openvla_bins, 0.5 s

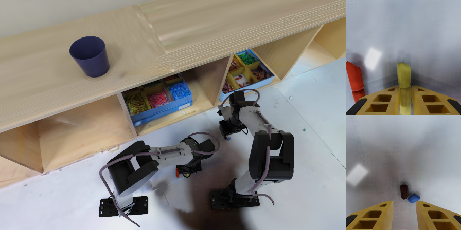R 257 77 943, -4 41 91, 95 -27 16, 22. L 65 245 897, 0 49 87, 100 -7 3, 10. Camera 913, 0 -50 -86

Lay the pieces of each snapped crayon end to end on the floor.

132 135 134 123 131 127 61 128 129 129 127 127 128 0
